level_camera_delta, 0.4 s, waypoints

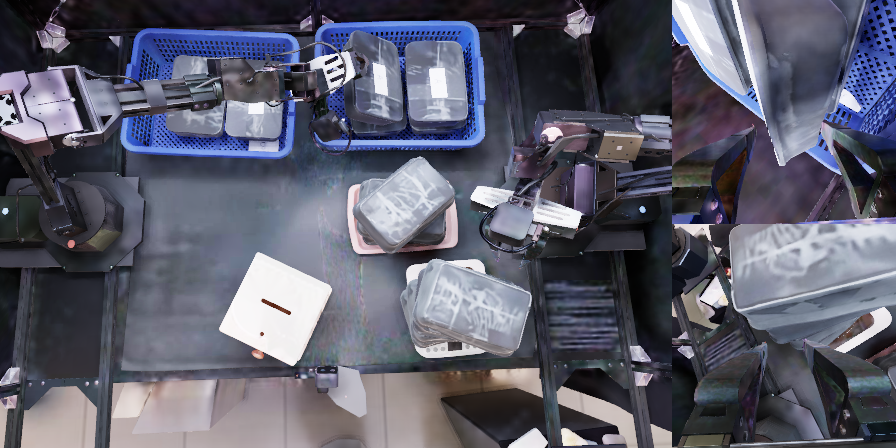R 283 735 92, -2 71 -70, -85 35 39, 30. L 36 820 474, 60 65 47, -74 67 1, 59. Camera 952, 1 98 20, 100 -1 0

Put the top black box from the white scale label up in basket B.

R502500498499499499499 L469453505500498496501
